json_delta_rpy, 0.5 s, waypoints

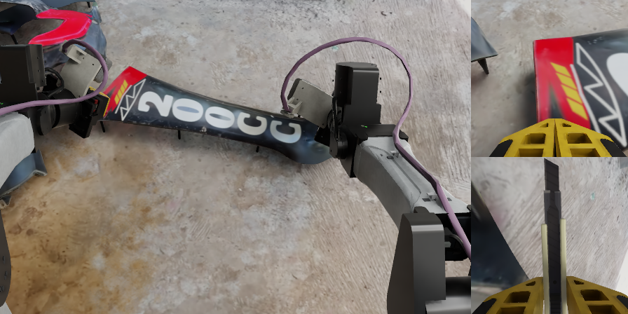R 447 -251 94, 66 -17 -73, 65 -36 67, 15. L 472 169 83, 57 -47 -68, -59 -81 6, 0. Camera 4 11 856, 42 -9 -91, -4 -100 8

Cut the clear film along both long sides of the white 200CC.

{"right": {"position": {"x": 14.1, "y": 55.4, "z": 25.5}, "rotation": {"roll": -12.4, "pitch": -9.6, "yaw": 11.1}, "grip": 0.00}, "left": {"position": {"x": -13.9, "y": 5.1, "z": -24.2}, "rotation": {"roll": 2.0, "pitch": 5.2, "yaw": 1.6}}}
